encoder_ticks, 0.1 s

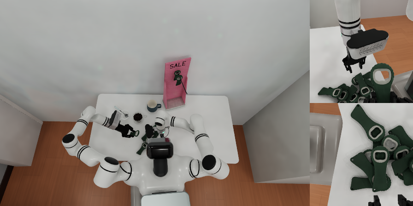R joints 75 112 -141 -61 68 80 -29, 279 -30 89, -4 -6 -100, 98 17 -5, 39. L joints -37 -65 -48 -62 -135 80 -70, 270 173 233, -19 -73 -66, -97 25 0, 29. Camera -107 21 1411, 46 0 -89, -3 -100 -1
2903,3322,440,1353,2825,2959,1721,39,1628,1303,1504,1340,508,2960,1253,29

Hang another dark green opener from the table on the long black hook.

2935,3411,452,1491,2827,2910,1680,39,1628,1303,1504,1340,508,2960,1253,0
